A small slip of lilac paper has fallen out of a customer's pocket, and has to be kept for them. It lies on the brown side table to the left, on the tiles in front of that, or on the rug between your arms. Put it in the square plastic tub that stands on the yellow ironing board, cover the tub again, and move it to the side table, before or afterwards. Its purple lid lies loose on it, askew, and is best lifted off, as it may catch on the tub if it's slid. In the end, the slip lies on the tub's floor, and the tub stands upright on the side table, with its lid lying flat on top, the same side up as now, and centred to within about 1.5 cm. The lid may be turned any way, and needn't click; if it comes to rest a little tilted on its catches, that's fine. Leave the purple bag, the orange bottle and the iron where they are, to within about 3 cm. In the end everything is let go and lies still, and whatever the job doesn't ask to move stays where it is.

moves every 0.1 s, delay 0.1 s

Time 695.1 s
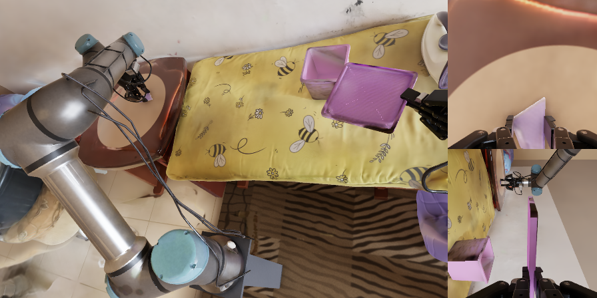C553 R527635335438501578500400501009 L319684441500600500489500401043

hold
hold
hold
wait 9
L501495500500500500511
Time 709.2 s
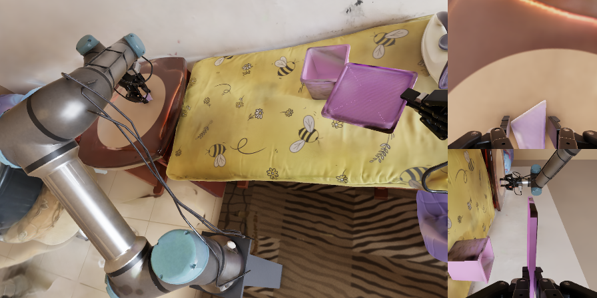C553 R527635335438501578500400501009 L320684441500600499494499400050

hold
L500497500
L500494500
L500495500
L500495500
L500497500
L499499501
hold
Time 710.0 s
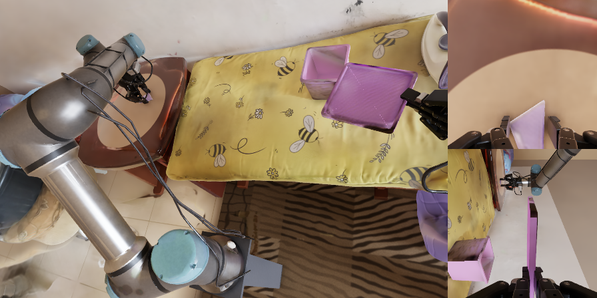C553 R527635335438501578500400501009 L320684440500600499494499400050

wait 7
L500497500
L500495500
L500495500
L501495500
L501497500
L501500500
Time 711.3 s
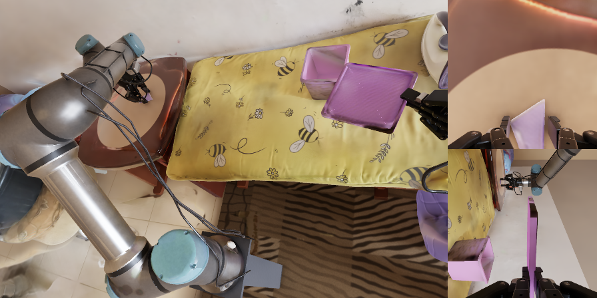C553 R527635335438501578500400501009 L319684440500600499494499400050

hold
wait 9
L499499501500500500492
L499499501500500500492
L499500501500500500492
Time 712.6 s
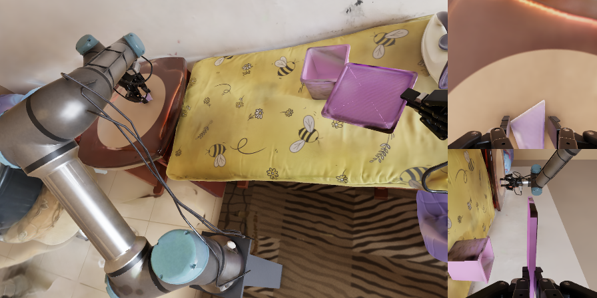C553 R527635335438501578500400501009 L320684440500600499494499400050

L499499501
hold
hold
hold
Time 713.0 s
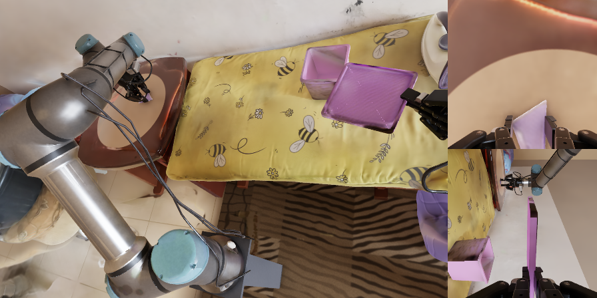C553 R527635335438501578500400501009 L320683441500600499494499400043

hold
L500502499
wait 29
L500500500500500500506
L500501500500500500506
L500501500500500500506
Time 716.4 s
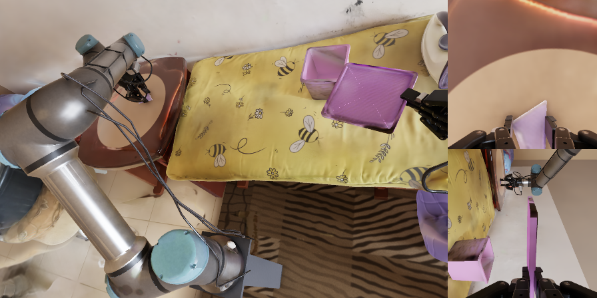C553 R527635335438501578500400501009 L320684441500600499494499400043

L500501500500500500506
hold
hold
hold
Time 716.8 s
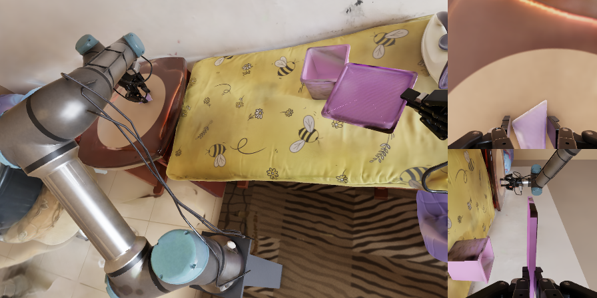C553 R527635335438501578500400501009 L320684441500600499494499400049

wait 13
L500500500500500500493
L500500500500500500493
L500500500500500500493
hold
hold
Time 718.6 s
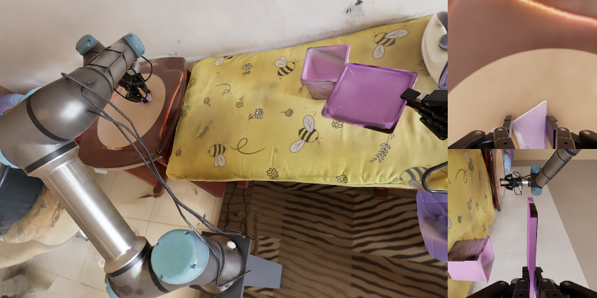C553 R527635335438501578500400501009 L320684441500600499494499400043

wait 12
L500499500
L500498500
L500498500
L500496500
L500495500
L500493500
L500491501
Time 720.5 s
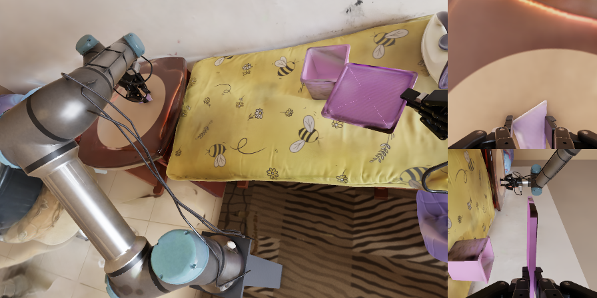C553 R527635335438501578500400501009 L320684440500600499494499400042

L500490501
L500489502
L500491502
L500493502
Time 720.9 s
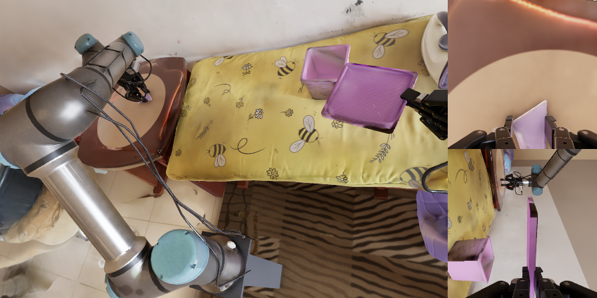C553 R527635335438501578500400501009 L320683440500600499494499400042

L499494502
L499495501
L499496501
L500497501
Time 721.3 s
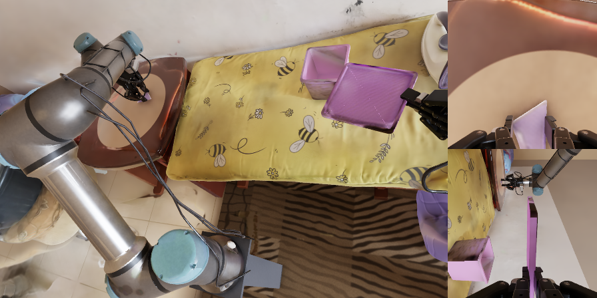C553 R527635335438501578500400501009 L320682440500600499494499400042

hold
hold
hold
hold
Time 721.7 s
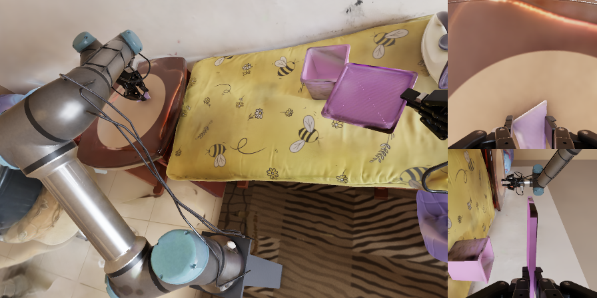C553 R527635335438501578500400501009 L320681441500600499494499400042

hold
L500492500
L500484500
L502462499
L504443499
L519432496500503500500
L533427493500505500500
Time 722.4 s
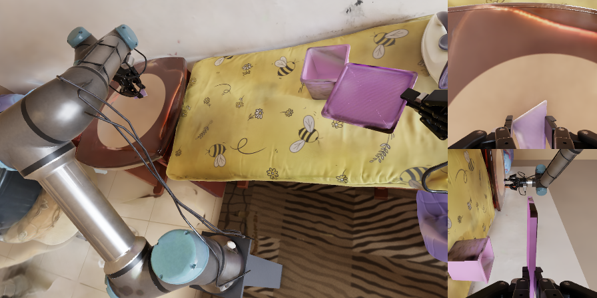C553 R527635335438501578500400501009 L320674441500600499494499400042

L556440488500509500500
L575454483500512500500
L591471479500515500500
L600483477500516500500
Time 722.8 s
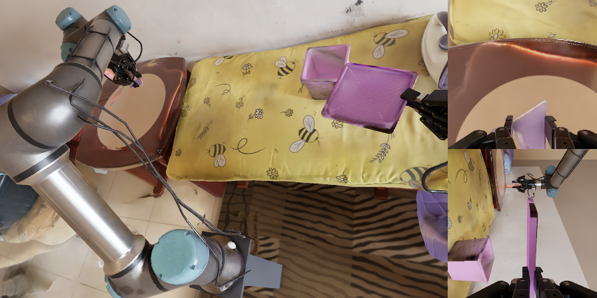C553 R527635335438501578500400501009 L331658438500600500488500401042

L605490476500517500500
L607494475500518500500
R500502500 L609496475500518500500
R500505500 L609497475500518500500
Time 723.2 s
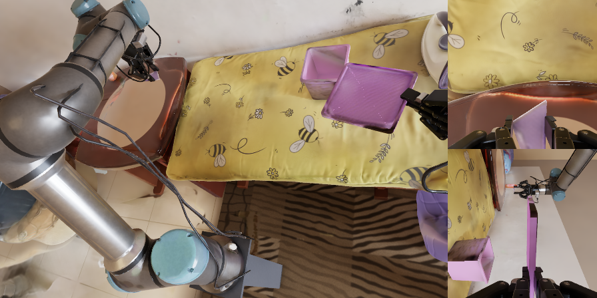C553 R527635335438501578500400501009 L356655433500600500474500403042

R500511500 L609498475500518500500
R500517500 L609498475500518500500
R500522500 L609498474500518500500
R500525500 L609498474499518500500
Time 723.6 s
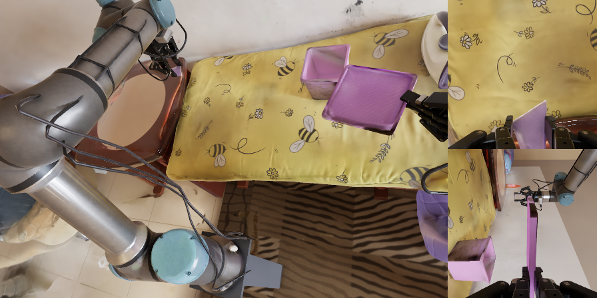C553 R527637335438501578500400501009 L382654427500600500460500408042

R500524500 L609498474499519500500
R500523500 L609498475499519500500
R500518500 L609498475500519500500
R500514500 L609498474500519500500
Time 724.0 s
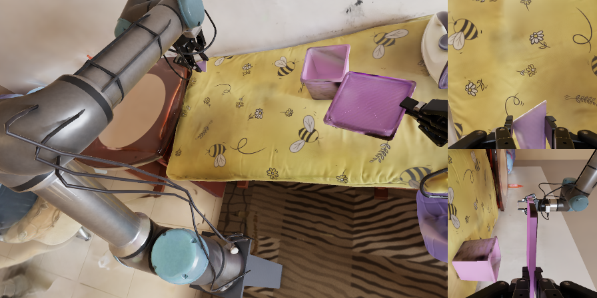C553 R527642335438501578500400501009 L409653421500600499446500416042

R500509500 L609498474500518500500
R500506500 L610497474500518500500
R500503500 L610497475500518500500
L609498474500518500500
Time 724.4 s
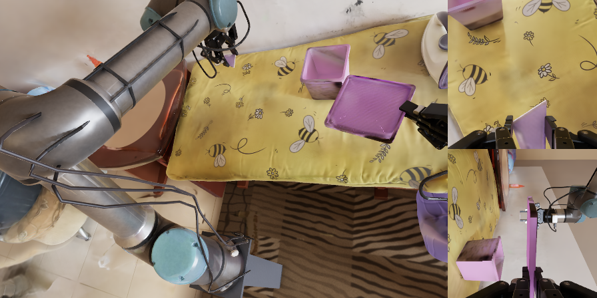C553 R527645335438501578500400501009 L435652415500600500434500425042

L610497475500518500500
L610498475500518500500
L610498475500518500500
L610498475500518500500
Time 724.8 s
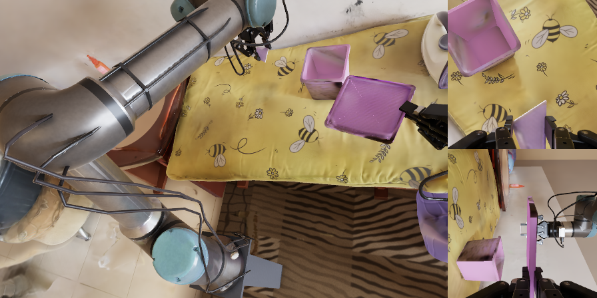C553 R527645335438501578500400501009 L461651409500600500424500436042

L606503476500517500500
L602509477499516500500
L580520482499513500500
L560530486499510500500
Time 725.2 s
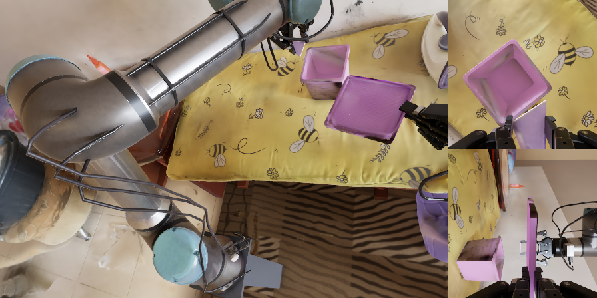C553 R527645335438501578500400501009 L486651403500600500415500447042

L537531491500506500500
L521528495500504500500
L511521497
L504515498
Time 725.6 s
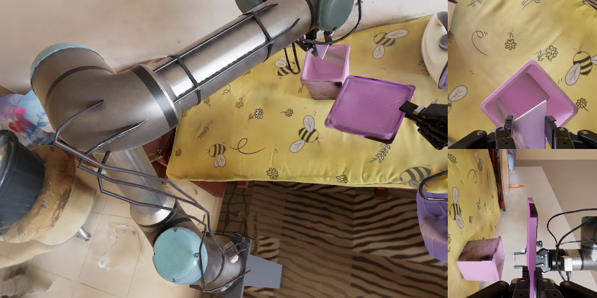C553 R527645335438501578500400501009 L498657401501600500412500453042

L502510499
L500506499
L500504499
L499502500
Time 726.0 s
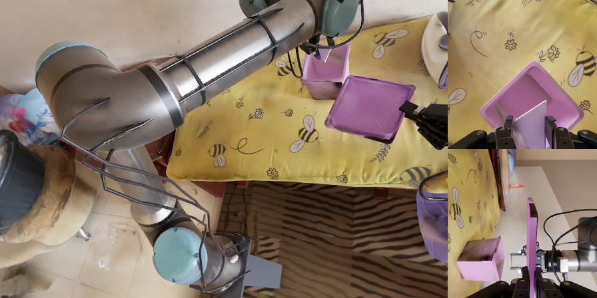C553 R527645335438501578500400501009 L499660400500600500411500453042

hold
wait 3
L499503499
L497508499
L496520498500501500500
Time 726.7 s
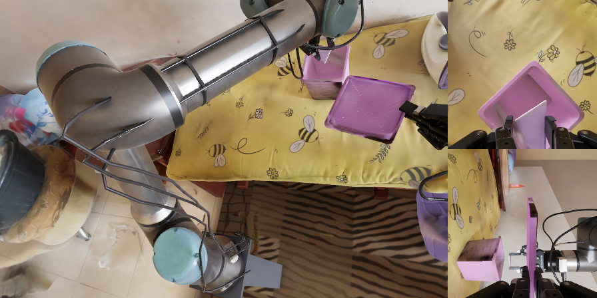C553 R527645335438501578500400501009 L498661400500600499411500454042

L494530497
L495541497
L497548498
L498550499
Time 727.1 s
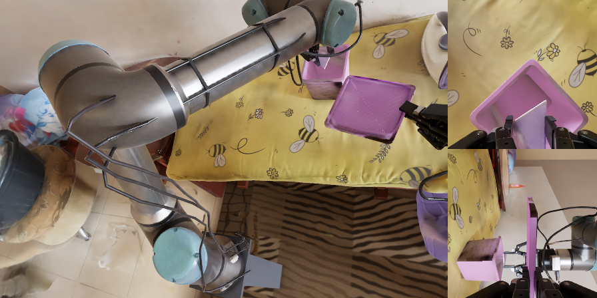C553 R527645335438501578500400501009 L497667400500600499411500454042

L499550499
L499544499
L500538499
L500531500
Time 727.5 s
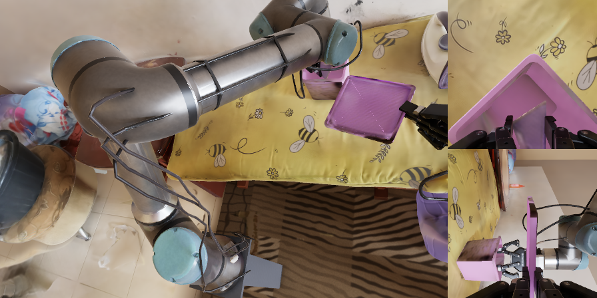C553 R527645335438501578500400501009 L497678400500600499411500454042

L500525500
L500519500
L500514500
L500509500
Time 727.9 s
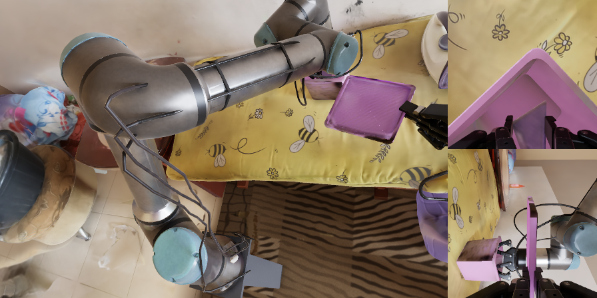C553 R527645335438501578500400501009 L497685400500600499411500454042

L500506500
L500503500500501500506
L500502500500501500506
L500501500501501500506
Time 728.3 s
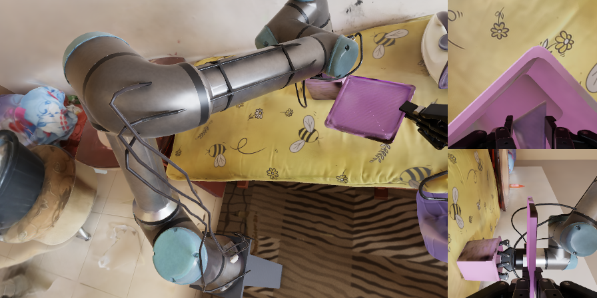C553 R527645335438501578500400501009 L497686400500600499411500455042

L500501500501500500506
hold
hold
hold
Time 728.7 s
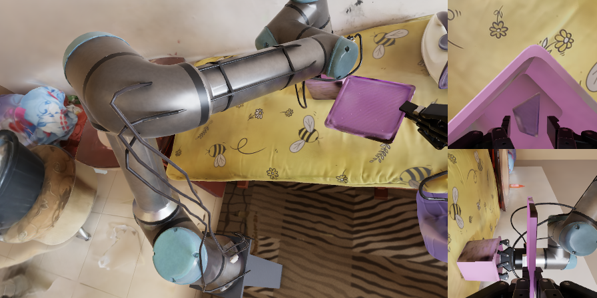C553 R527645335438501578500400501009 L497687400500600500411500455048

hold
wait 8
L500499500499500500493
L501498500499500500493
L501480500500500500489
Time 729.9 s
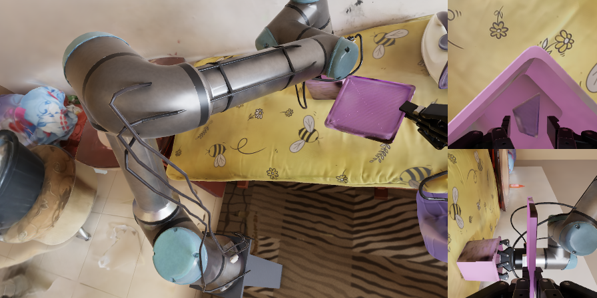C553 R527645335438501578500400501009 L497686399500600500411500455048

L500463501500500500489
L500444501500500500493
L500429501
L498429495500492500500
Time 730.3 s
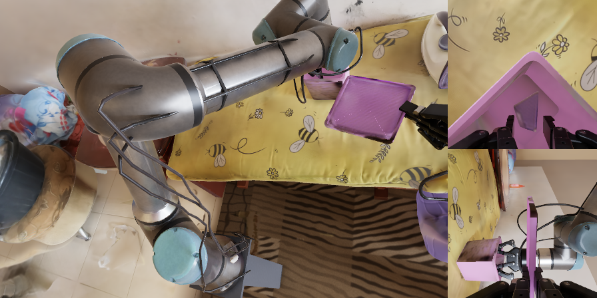C553 R527645335438501578500400501009 L497679399500600500411500455038

L496432490500483500500
L494450482500471500500
L493467477500462500500
L492481473500456500500
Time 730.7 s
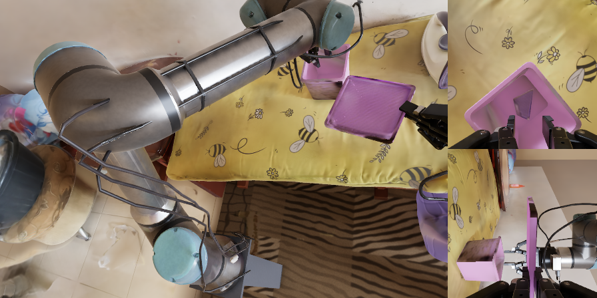C553 R527645335438501578500400501009 L496663398500600500417500444037

L491492470500452500500
L491498472500455500500
L492500474500458500500
L494501479500466500500
